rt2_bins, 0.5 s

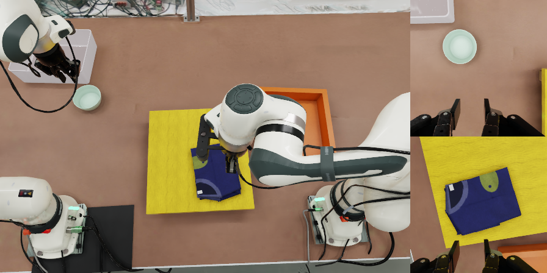R 105 -104 290, -1 0 -100, 99 -14 -1, 37. L 400 418 312, 0 1 -100, -9 -100 -1, 36. Camera -159 -10 1099, 39 -2 -92, -4 -100 1

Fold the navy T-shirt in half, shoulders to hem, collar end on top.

0 128 128 128 128 128 128 151 128 128 128 128 128 128 151
